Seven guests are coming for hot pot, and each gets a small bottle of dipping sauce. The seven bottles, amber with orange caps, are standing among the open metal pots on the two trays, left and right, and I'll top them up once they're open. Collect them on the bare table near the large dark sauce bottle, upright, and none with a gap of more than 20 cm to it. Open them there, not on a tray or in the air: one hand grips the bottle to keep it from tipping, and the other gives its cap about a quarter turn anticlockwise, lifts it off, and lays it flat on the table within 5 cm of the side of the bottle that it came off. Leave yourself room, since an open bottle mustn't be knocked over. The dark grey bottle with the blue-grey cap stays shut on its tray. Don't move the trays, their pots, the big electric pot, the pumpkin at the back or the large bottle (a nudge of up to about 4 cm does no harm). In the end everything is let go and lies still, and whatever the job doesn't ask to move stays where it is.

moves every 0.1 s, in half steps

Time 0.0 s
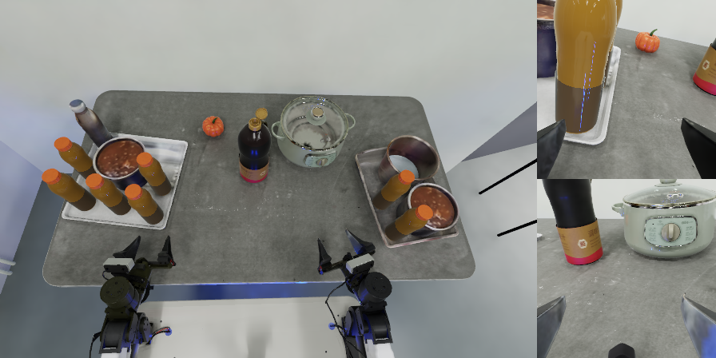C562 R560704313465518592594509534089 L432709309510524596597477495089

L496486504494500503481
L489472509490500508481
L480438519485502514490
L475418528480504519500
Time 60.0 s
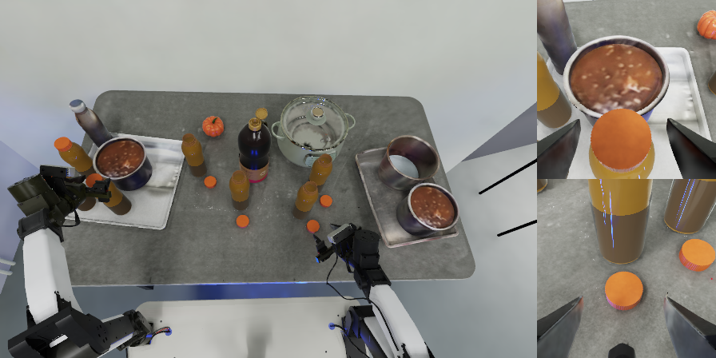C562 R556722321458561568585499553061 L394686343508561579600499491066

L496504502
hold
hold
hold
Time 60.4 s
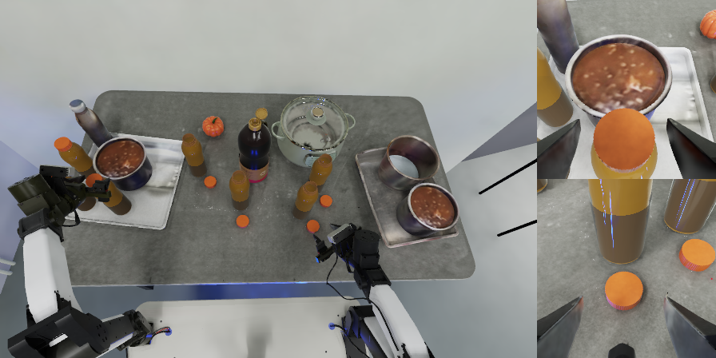C562 R556722321458561568585499553061 L393687343507561579600499492066

hold
L500500500500500500460
L500500500500500500460
L500500500500500500460
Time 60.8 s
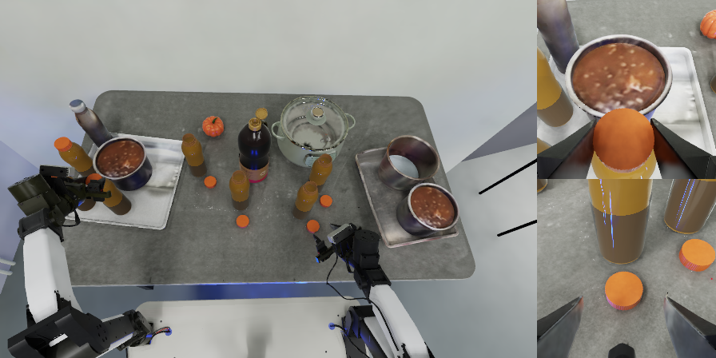C562 R556722321458561568585499553061 L393687343507561579600499492041

L500500500500500500461
R486500501501502501527 L500500500500500500461
R469498502504502501527 L500500500500500500461
R445496504506506503514 L500482500
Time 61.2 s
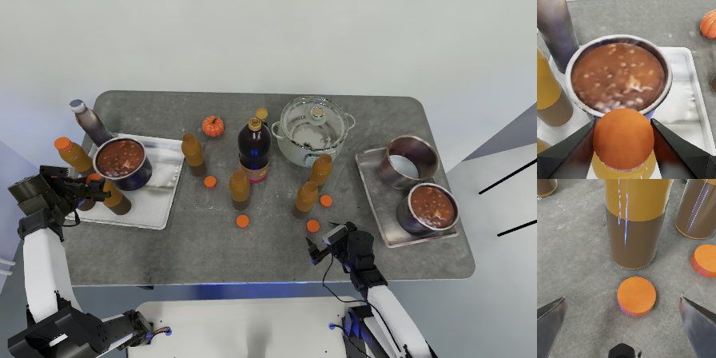C562 R551722321457560567584498555087 L393687343507561579600499492041

R427494507507508504500 L500466500
R407494511510512507500 L508450497500506500490
R395494515512514508500 L518434498504510501490
R389488524515516511500 L541448494507522501490
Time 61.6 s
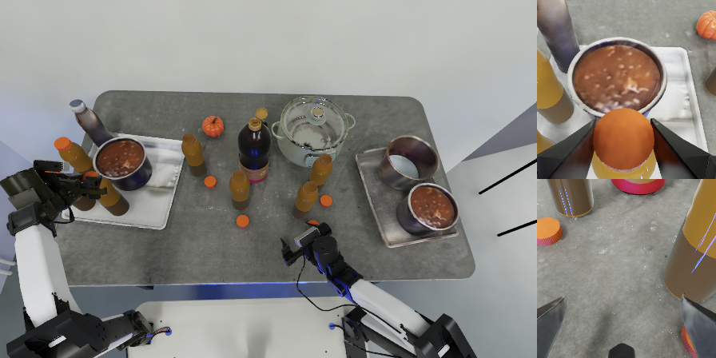C562 R530723321456556570584498555087 L394681342508564576600498491041

R388480529516518512500 L563470490507534501490
R388482531518518513500 L592484499507546501490
R390484530518516513500 L605488511508550500490
R391488528518516510500 L612484531508552500490
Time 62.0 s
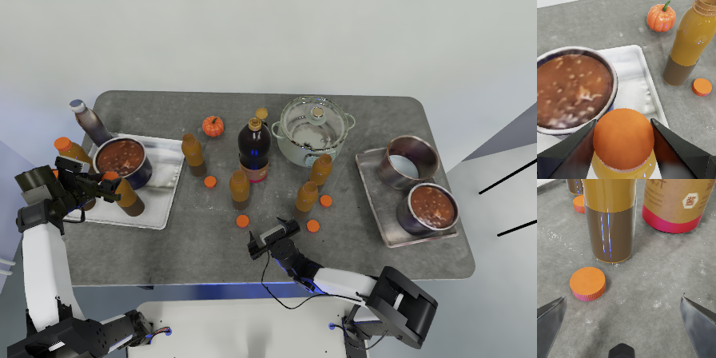C562 R506721325457547577587498549087 L410680342527564572594498466041

R390488527518514510500 L611480547507552498490
R389490524518514510500 L610480548507552498490
R392492521518514510500 L611480538508554497490
R392494516518514510500 L612482522508556497490
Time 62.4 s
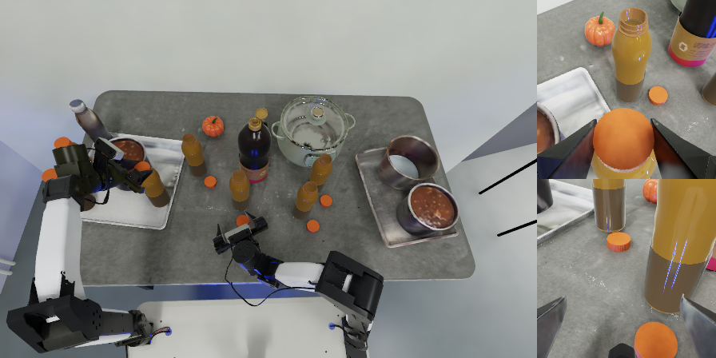C562 R482719329459535584590498544087 L430681350549564559579497438041

R393496511517514508500 L613480512507558495490
R394498513517512508500 L599478506507554495490
R396500517516510506500 L589480505507548495490
R418508534513508504500 L565500502505536494490
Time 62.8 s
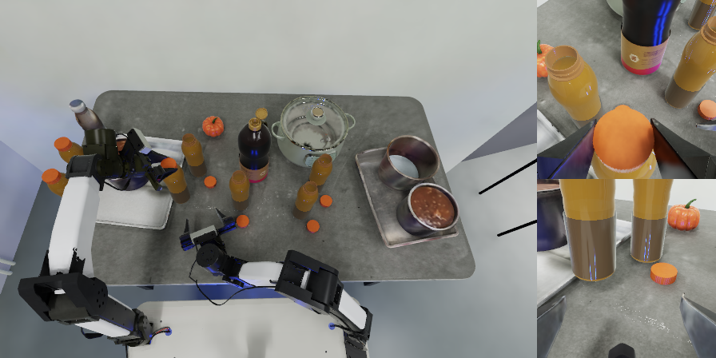C562 R459717332461523589591500541087 L446681353564564543557498418041

R437514546510508501500 L548518500505526494490
R457524572506506497500 L527526497505516494490
R469530588501506496500 L517526499507510493490
R477534582500502494500 L511512502507506493490
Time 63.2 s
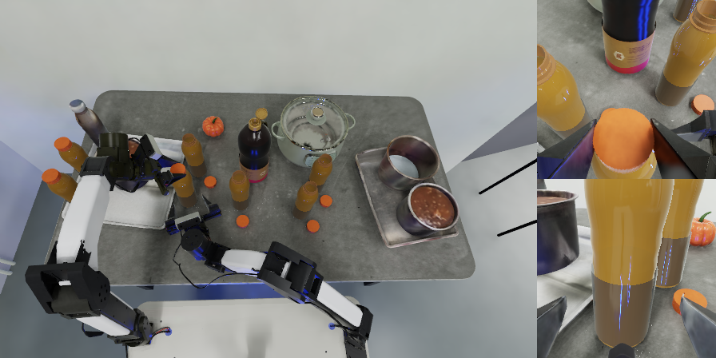C562 R450718346463519591593500537087 L450687353568563538551497414041

R482536570498502493500 L509508502507504495490
R484530545 L504508498
R489528533 L501506499
R497524524 L501506499
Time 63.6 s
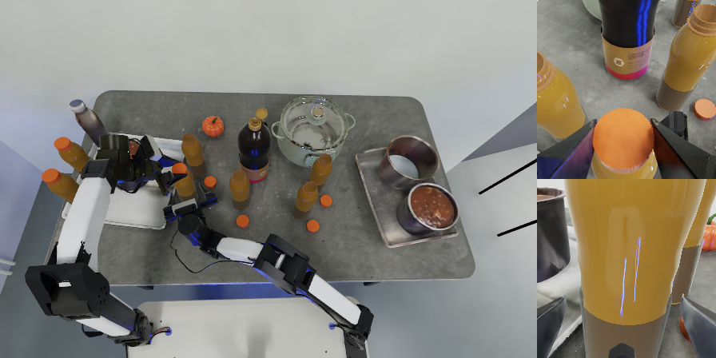C562 R446720355463519591593499537087 L451687353569560539550499413041

R500526518 L501506499
R502522510 L501506499
R504522504 L501506499
R506520503 L501506499
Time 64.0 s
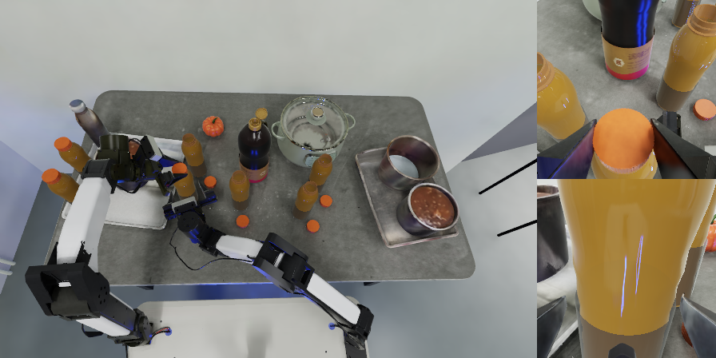C562 R445721356463520591593499538087 L451687353569560539550499413041

R507520504 L500506500
R506520503 L499506499
R506520503 L499504499
R506514503 L499504499
R503506503 L499504499
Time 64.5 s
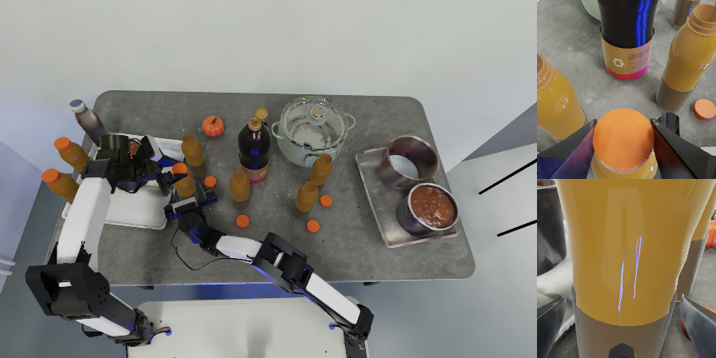C562 R446723357464521591593498537087 L451687353570560539549499413041

R501504501 L499504499
L499504499
hold
hold
hold
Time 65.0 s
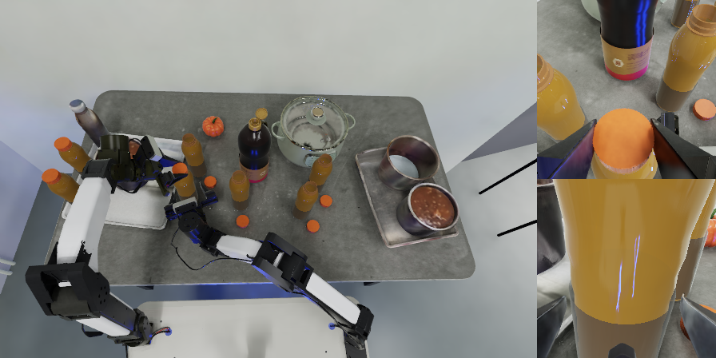C562 R446723357464521591593498537087 L451687353570560539549499413041

R500500500500500500460 L497500497
R500500500500500500460 L497498494
R499500499500500500460 L496500496
R500500500500502500460 L497500497
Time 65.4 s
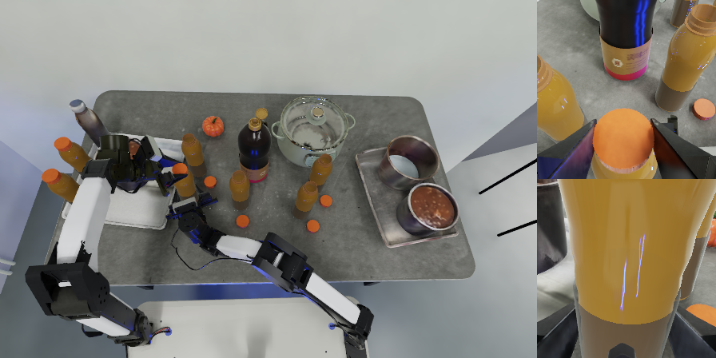C562 R446724357463521591592498538058 L451687353570560539549499413041

R501500501500502500460 L497498497
R501498501500500500460 L496498499
R500502500 L496500499497484500490
R500504500 L494500500497468500490
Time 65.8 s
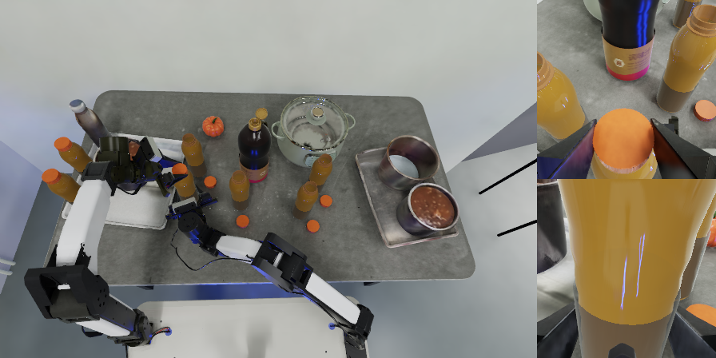C562 R446724356464521591593497538058 L451687352568560542553500415041

L493500505497444500490
L492498509497428500490
L491498510497418497490
L489498509497416494490
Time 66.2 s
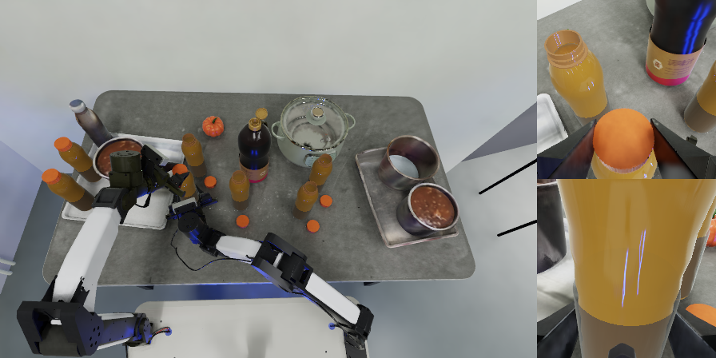C562 R446724356464521591593497537058 L450687353543561567583502444041

L488498508497416494490
L488498505500416494490
L487498502500416494490
L487498499500418492490
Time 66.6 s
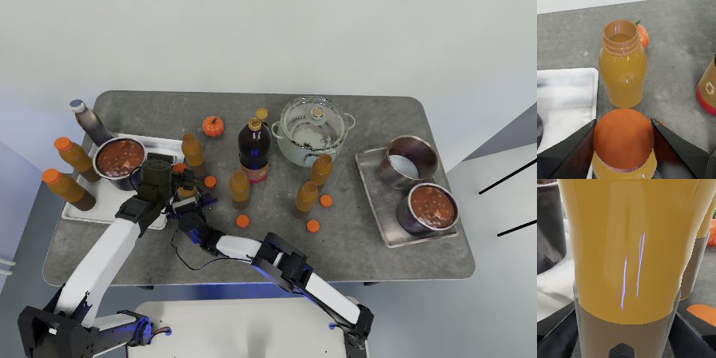C562 R446724357463521591593498538058 L449687354503561579600503494040

L489498498500418492490
L488500495501418493490
L490494493503430494490
L493488493501444493490
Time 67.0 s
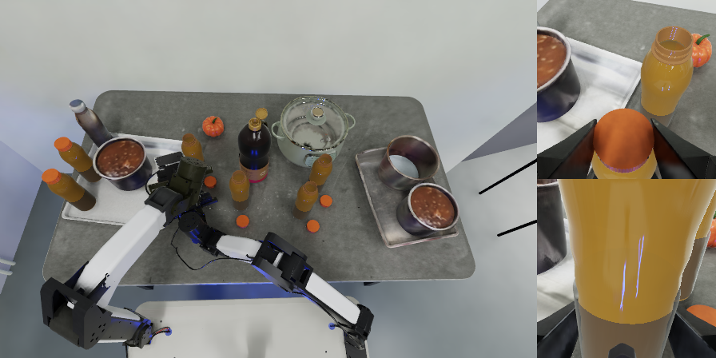C562 R446724357463521591592498538058 L448687354469561573593504536040

L497468494501468493490
L498448496504486493490
L499456499505496494490
L500476500506498497490
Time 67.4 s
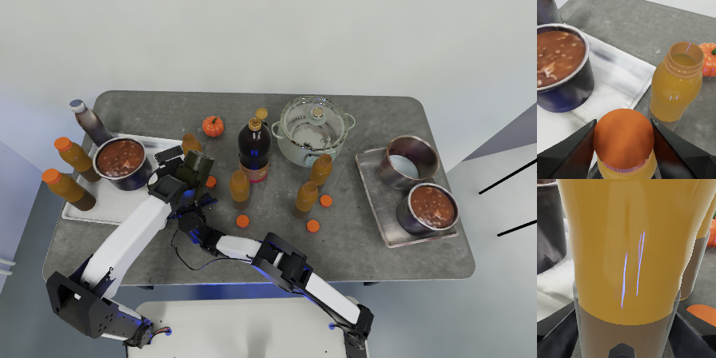C562 R446724357464521591593497538058 L447683353460562567588504548040

L503486503505498494490
L504484504507498495490
L504484504507500495490
L506484505508500494490
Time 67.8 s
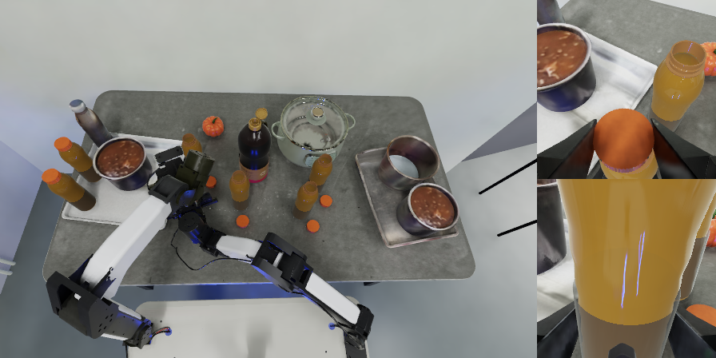C562 R446724357464521591593498538058 L447682353460562567587504548040

L503486506505500494490
L503490503
L501496501
hold
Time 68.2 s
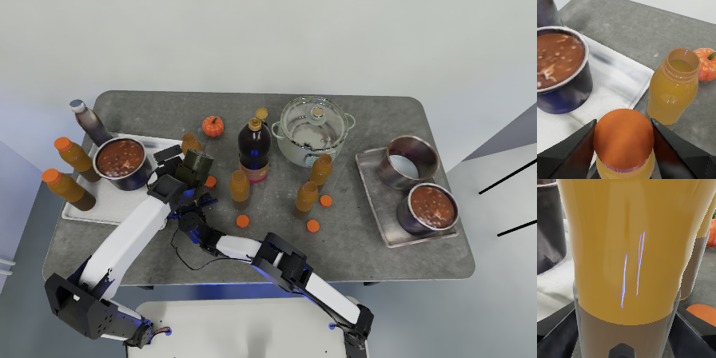C562 R446724357464521591593498538058 L448681353461562568587502549040

hold
hold
hold
R500502500500500500531
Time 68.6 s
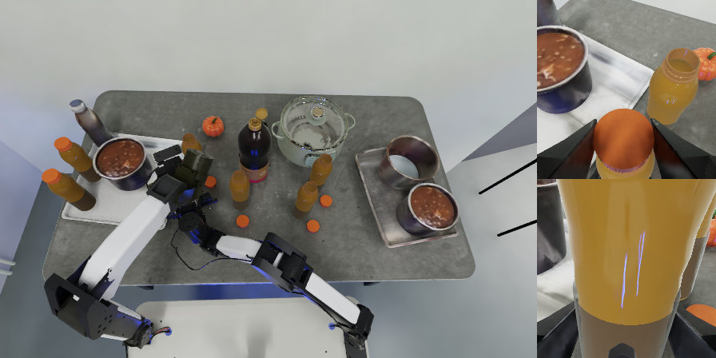C562 R446724357464521591593498538061 L448681353461562568587501549040

R500502500500500500531
R500500500500500500525
R497490500503500503507
R505484483
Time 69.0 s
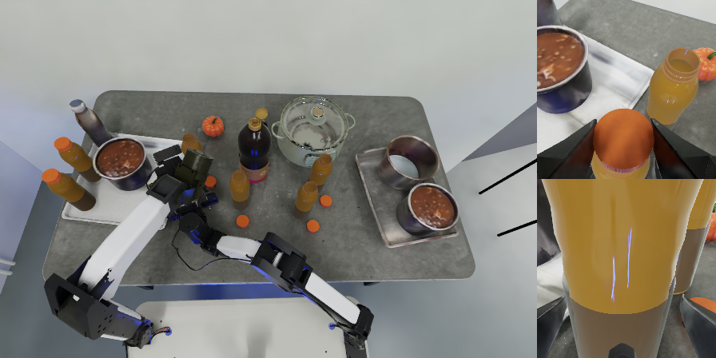C562 R447726356464522591593497538088 L447681353461562568587501549040

R511480464
R523472429
R532462405
R550460400496502502500 L502494483500504500490
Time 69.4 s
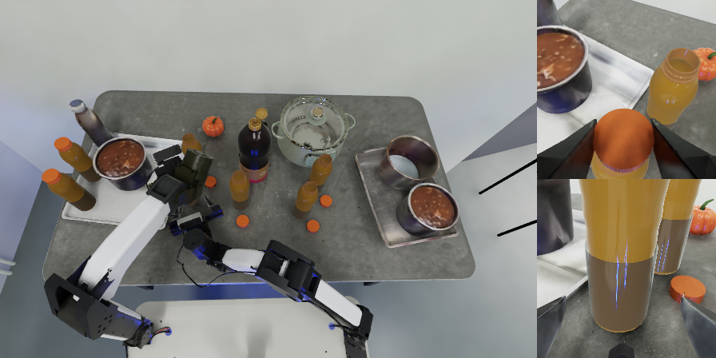C562 R452723342463523590592496539088 L447681353461562568587501548040

R565462407489502501500 L504488466500506500490
R585466415481504497500 L507490442500512500490
R595472413477504493500 L507500423499516501490
R597476410474504490500 L509530430497518503490
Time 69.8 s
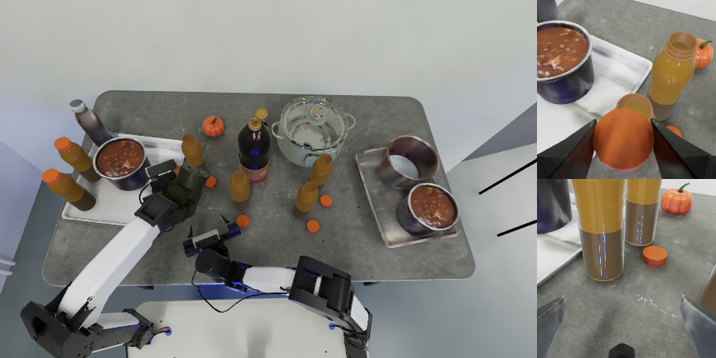C562 R466717326464533587592498539088 L448679343466561572590499543040

R597478407474502490500 L510556441497518503490
R592482413477502490500 L512594454499518501490
R585484418481504491500 L514612461501516501490
R565488440485504492500 L517620472503516500490
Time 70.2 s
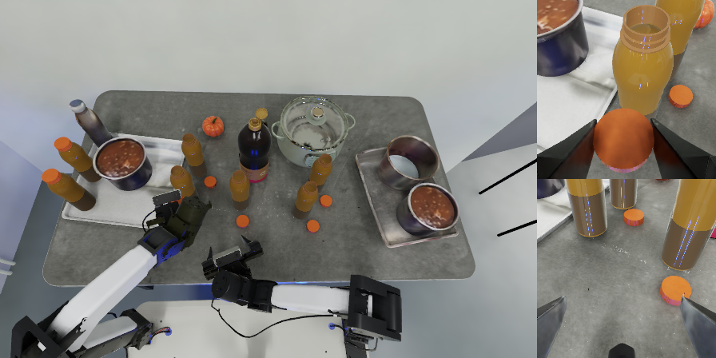C562 R484712307467550580592498539088 L449699331473562574595502532040

R549490458491504495500 L517620478504518498490
R527494482 L512610508506518497490
R511494494 L509602532504516498490
R504494501 L505588542504512498490
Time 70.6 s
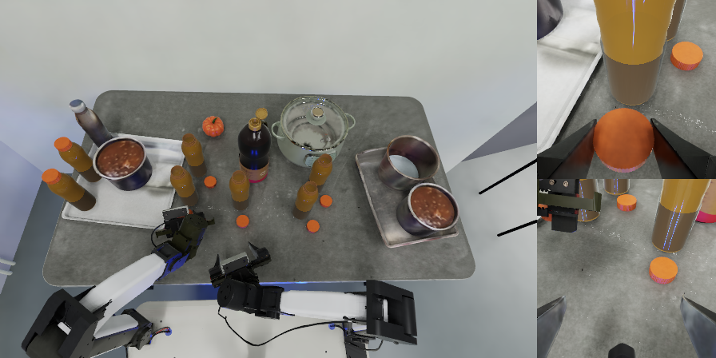C562 R489712303469553579592498538088 L450722332480563575597502524040

R504492501 L505576537504510498490
R503492500 L504556522504508498490
R501492501 L503540511504506498490
R501494501 L502526504
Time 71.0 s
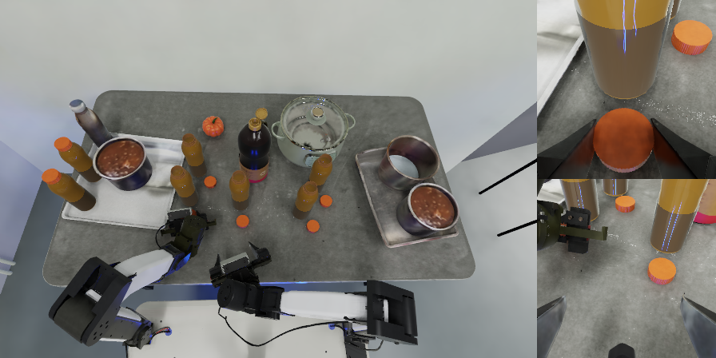C562 R489712303469553579593498538088 L450732336484562577598500520040

R501496501 L501520501
L501512499
L500508497
L500506497499500501523
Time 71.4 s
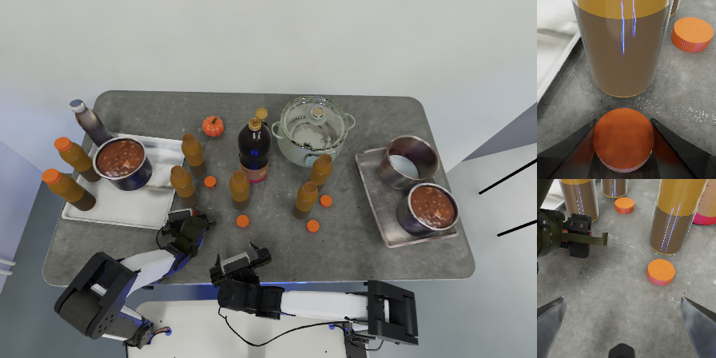C562 R489711303469552579593498537088 L450734336484561578598499520042

L500506497499500501523
L500506497499500501519
L500504497
L501488484
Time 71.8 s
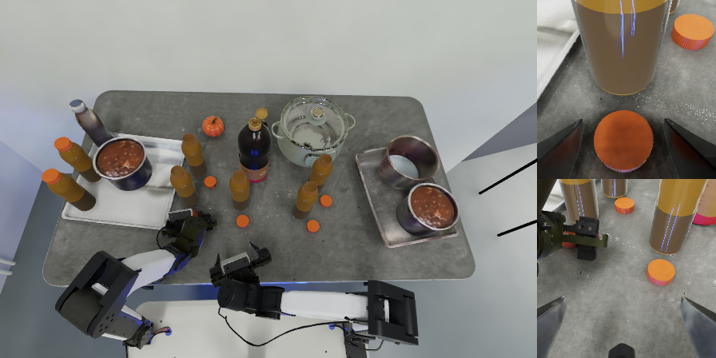C562 R489711303469552579593498537088 L450734336484561578598500520062

L504470471
L499452459
L492444449
L457446464
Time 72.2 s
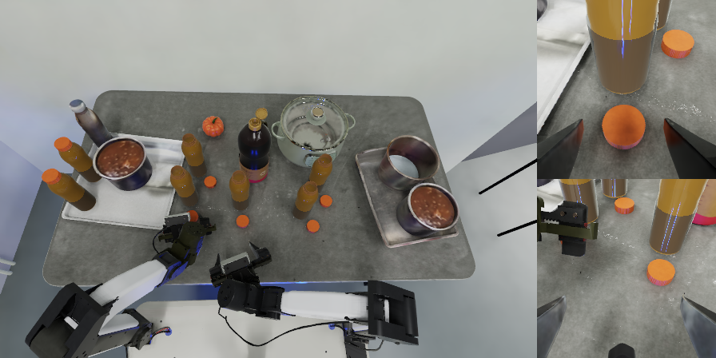C562 R489711303469552579593498537088 L450723329485560579598498519062

L427452483494496503500
L395456503494498503500
L380456516494502503500
L376448518497506503508
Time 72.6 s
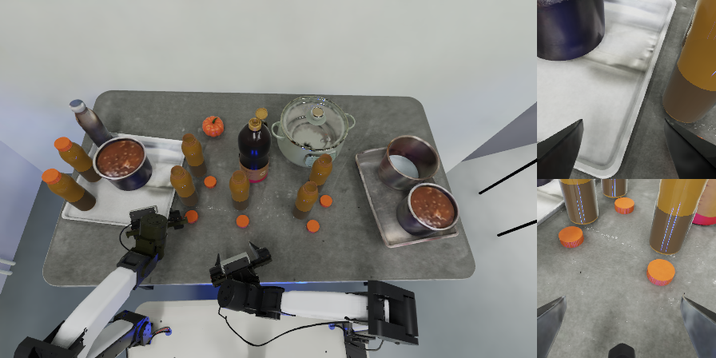C562 R489711303469552579593498537088 L431715330481561577597499525062

L380440516497508503508
L384434509497508503505
L388432504496506502500
L390430500497506500500
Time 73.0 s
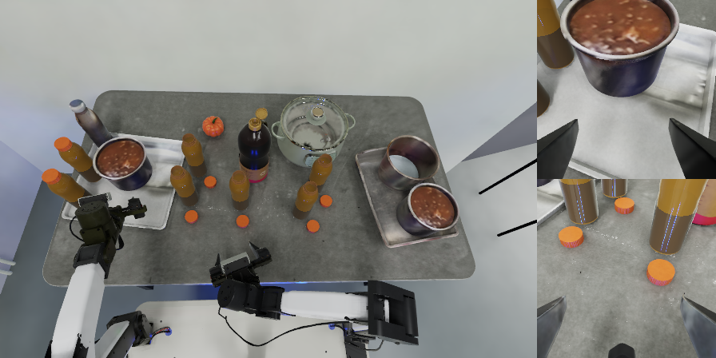C562 R489711303469552579593498537088 L403700333479561576596500526069

L388430499497506500500
L388430502499508499500
L388432504499508499500
L397440510500508500500
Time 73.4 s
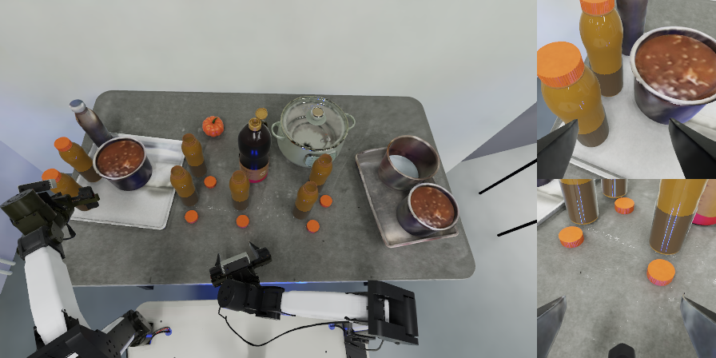C562 R489711303469552579593498537088 L378686334479561576596500527069

L406446512500508500500
L434460511499506499500
L456474507
L483488504500506497500
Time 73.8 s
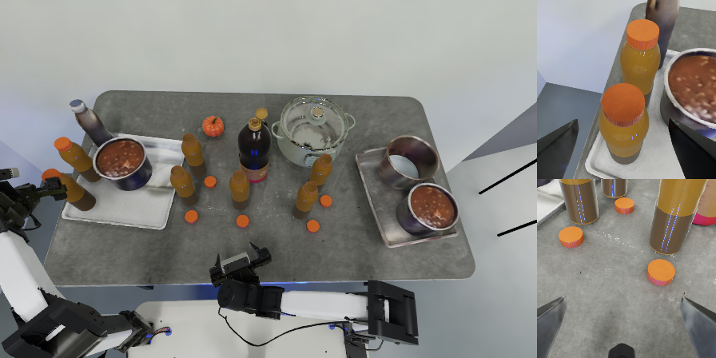C562 R489711303469552579593498537088 L365679336480562576597500526069

L496498502
L506498503
L504498501
L504498501
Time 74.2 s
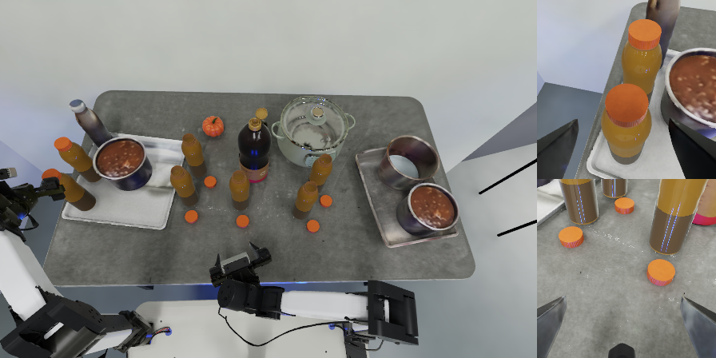C562 R489711303469552579593498537088 L365679336481562576597499525069

L504498501
hold
hold
hold
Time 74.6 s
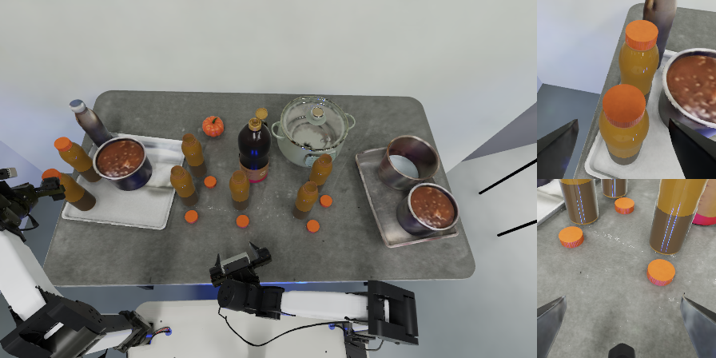C562 R489711303469552579593498537088 L365678336482561577597499524069

hold
L498508511500500500495
L494518524500500500495
L491526537
L487530542
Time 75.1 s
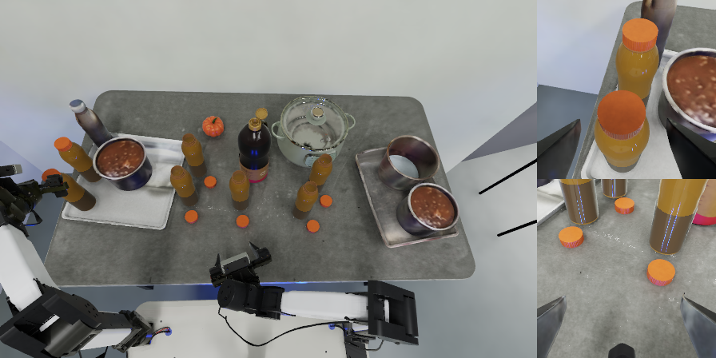C562 R489711303469552579593498537088 L364682340483562577597499522066

L486526536
L487520529
L493512520
L494508516
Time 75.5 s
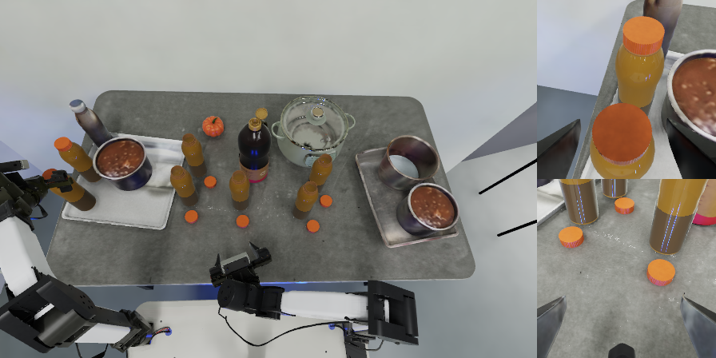C562 R489711303469552579593498537088 L363686345483562577597499522066

L495502509
L496502504
L497500503
L497500503
hold
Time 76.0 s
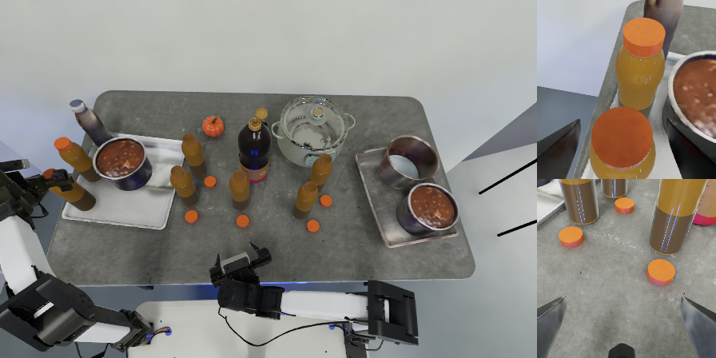C562 R489711303469552579593498537088 L363687346483562577597499523066

hold
hold
hold
hold
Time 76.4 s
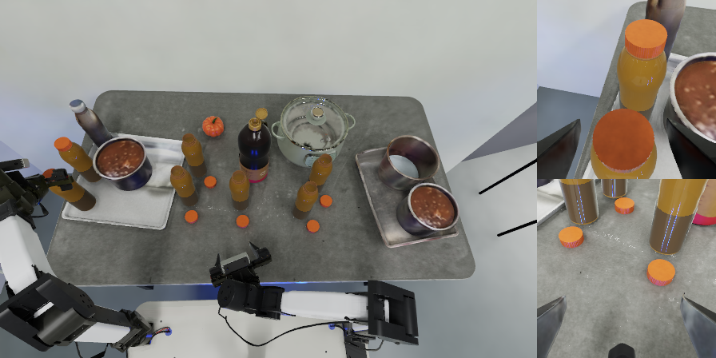C562 R489711303469552579593498537088 L363687346482561577597499523066

hold
L499500499500500500460
L499500499500500500460
L500500500500500500460
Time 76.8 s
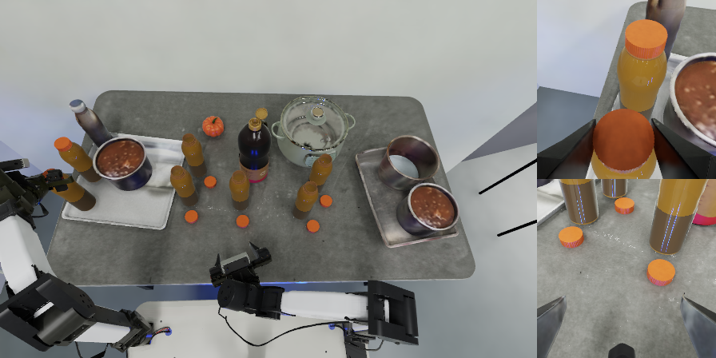C562 R489711303469552579593498537088 L363687346482561577597499524042

L500500500500500500460
L499500499500500500460
L499500499500500500460
L500484500
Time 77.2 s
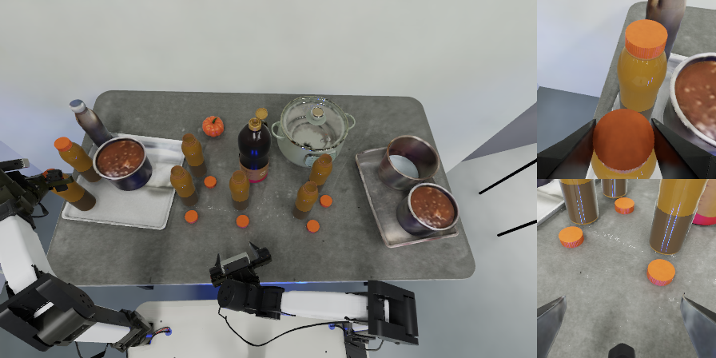C562 R489711303469552579593498537088 L363687346482561577597499524042

L500466500
L513450498500504500490
L523436499504510504490
L555444496506520505490
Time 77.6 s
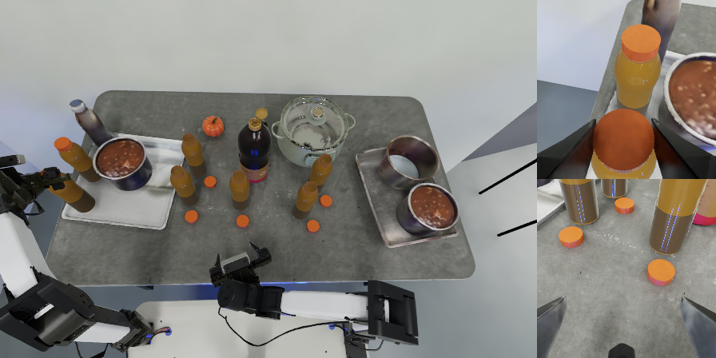C562 R489711303469552579593498537088 L365682345484564575597498522042

L585452493507532504490
L610468489507540501490
L622482484506544500490
L627488482506546503490
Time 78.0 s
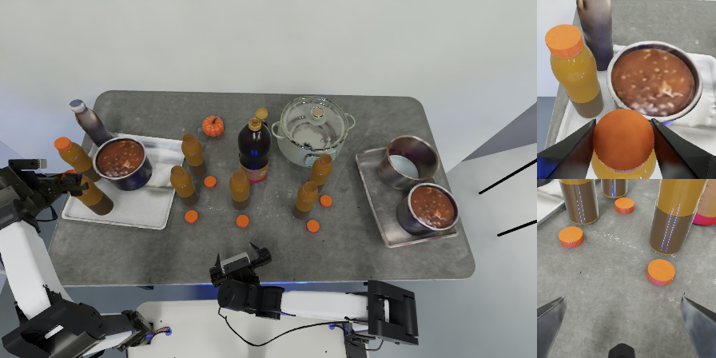C562 R489711303469552579593498537088 L384679341502564577600498500042

L625488484509548502490
L624488485509546502490
L625488484507546501490
L627486482507546501490
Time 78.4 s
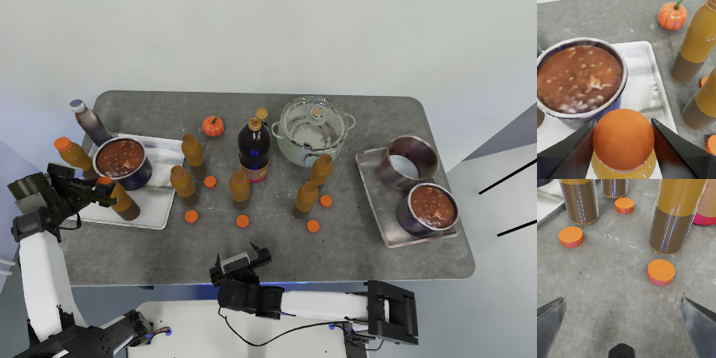C562 R489711303469552579593498537088 L407680337522564574596498473042

L625486481508548500490
L625484481507548498490
L625482481507546498490
L625482481508546497490
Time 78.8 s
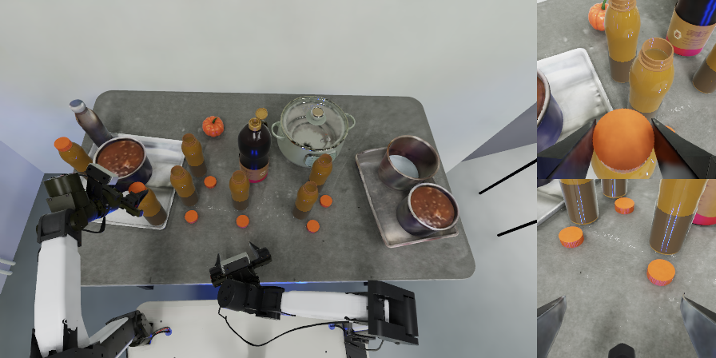C562 R489711303469552579593498537088 L430680334542564565585498447042

L624482482508548497490
L624482482507548495490
L624482482506548497490
L624480485507548495490
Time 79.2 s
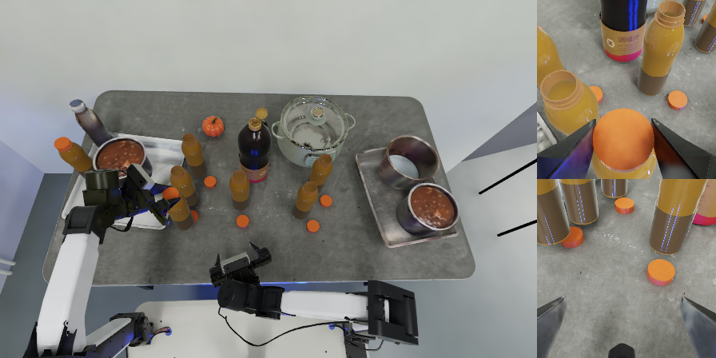C562 R489711303469552579593498537088 L452681330559564549566497425042

L622480486507546495490
L622480486507546495490
L621478488508546494490
R516504501501500501500 L620476487508546494490
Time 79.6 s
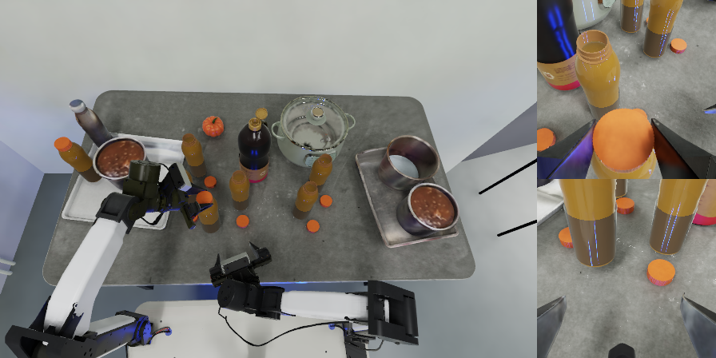C562 R489711303469552579593498538088 L474681328570565531543497410041

R531506504506502503500 L621474485507548493490
R559512510512506505500 L624470482505548491490
R579514514517508508500 L622472478504546493490
R597516515523510510500 L622476475502546491490
